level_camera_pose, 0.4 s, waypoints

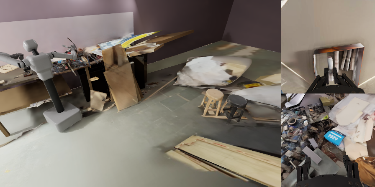R -1462 953 2660, -82 57 10, 14 1 99, 72. L -1825 1054 2106, -1 100 -1, -83 -1 -56, 10. Camera 1097, 0 57 82, 100 0 0
R135738915418557510514501599072 L044764777499600499417499444010

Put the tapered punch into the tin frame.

L044764778499600499416499446000
